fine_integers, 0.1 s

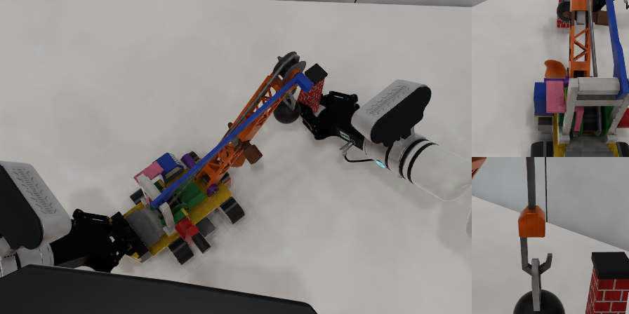R 472 -171 47, 69 52 -50, 60 -80 0, 26. L 261 109 98, 36 -50 -79, -80 -60 2, 12. Camera 97 -34 756, 38 -2 -93, -4 -100 0
47203,-17135,4688,-23519,-7865,-13513,2631,26086,10913,9802,24285,-12069,8265,1200

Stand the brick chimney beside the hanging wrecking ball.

46590,-16294,3575,-23443,-7825,-13483,1462,26091,10915,9804,24284,-12082,8261,0
